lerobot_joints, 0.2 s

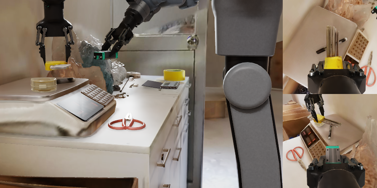R joints 16 46 -59 115 85 -37 14, 462 76 186, 36 64 -67, 87 -49 -1, 44. L joints 104 55 -38 -84 -85 16 46, 531 322 177, 12 -23 -97, -87 -49 1, 55. Camera 94 1233 276, 20 -96 -19, -98 -21 0
{"right_j1.pos": 16.0, "right_j2.pos": 46.1, "right_j3.pos": -59.1, "right_j4.pos": 115.1, "right_j5.pos": 84.9, "right_j6.pos": -36.6, "right_j7.pos": 14.0, "right_grip.pos": 43, "left_j1.pos": 104.1, "left_j2.pos": 55.3, "left_j3.pos": -37.5, "left_j4.pos": -83.8, "left_j5.pos": -85.4, "left_j6.pos": 16.0, "left_j7.pos": 45.5, "left_grip.pos": 53}

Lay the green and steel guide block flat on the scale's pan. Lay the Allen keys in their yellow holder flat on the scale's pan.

{"right_j1.pos": 20.1, "right_j2.pos": 52.1, "right_j3.pos": -63.1, "right_j4.pos": 110.1, "right_j5.pos": 89.1, "right_j6.pos": -33.6, "right_j7.pos": 17.6, "right_grip.pos": 0, "left_j1.pos": 109.1, "left_j2.pos": 57.1, "left_j3.pos": -38.8, "left_j4.pos": -74.5, "left_j5.pos": -84.0, "left_j6.pos": 13.0, "left_j7.pos": 50.7, "left_grip.pos": 13}
